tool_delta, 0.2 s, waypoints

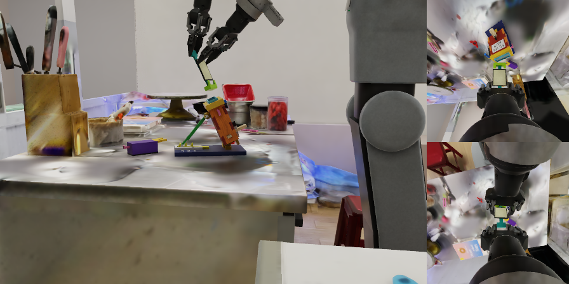R -58 -49 1181, -19 98 6, -37 -2 -93, 34. L -27 -24 1169, -63 72 28, -40 0 -91, 53. Camera 236, 0 18 98, 100 0 0

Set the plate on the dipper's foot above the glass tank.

R500500500500500500466 L503500501500500500460
